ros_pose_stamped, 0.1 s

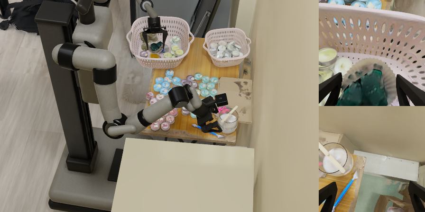R 562 -181 184, 65 17 -74, 26 -97 1, 89. L 238 263 87, 18 -64 -75, -97 -25 -1, 68. Base. Camera 559 -1402 1782, -11 61 -78, 98 18 0
right_pose: {position: {x: 0.5625, y: -0.1808, z: 0.1836}, orientation: {x: -0.925, y: -0.122, z: -0.358, w: 0.044}}
right_gripper: {position: 0.0892}
left_pose: {position: {x: 0.2384, y: 0.2635, z: 0.0865}, orientation: {x: 0.736, y: -0.575, z: 0.286, w: 0.213}}
left_gripper: {position: 0.0675}
base: {forward: 0.0000, left: 0.0000, turn_left: 0.000}

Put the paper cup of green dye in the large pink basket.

right_gripper: {position: 0.0899}
left_pose: {position: {x: 0.2360, y: 0.2521, z: 0.0734}, orientation: {x: 0.724, y: -0.587, z: 0.284, w: 0.224}}
left_gripper: {position: 0.0655}
base: {forward: 0.0000, left: 0.0000, turn_left: -0.001}
